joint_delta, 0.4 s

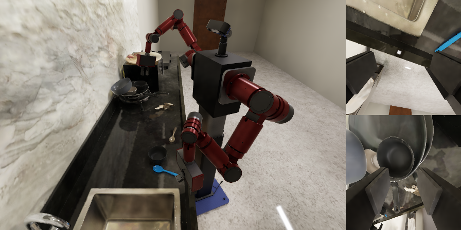R joints 63 55 96 99 144 -44 -101, 355 -503 236, 25 9 -96, -91 -33 -27, 38. L joints -120 -82 110 -115 -28 141 -38, 378 436 79, -4 0 -100, 3 -100 0, 78. Camera 587 818 730, -28 -78 -56, -94 34 0

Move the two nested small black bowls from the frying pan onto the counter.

R475491472527485560495497
